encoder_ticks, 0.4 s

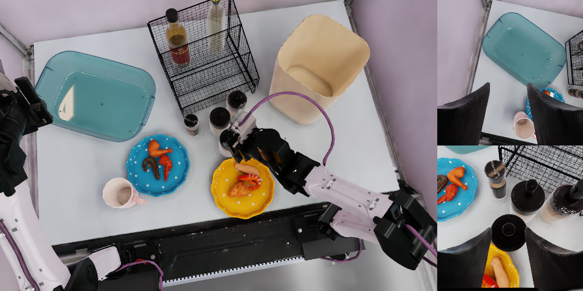R joints 40 74 35 13 0 0, 285 -60 133, 68 59 -43, 65 -76 0, 49. L joints 9 85 112 -64 -1 -1, 353 371 384, 80 15 -59, 18 -98 0, 54. Camera 25 17 1046, 26 -4 -97, -17 -99 -1
2501,2892,2441,2194,2043,2043,49,2153,3014,3321,1317,2034,2041,54

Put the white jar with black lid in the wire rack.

2501,2897,2452,2195,2042,2042,48,2153,3014,3321,1317,2034,2041,54
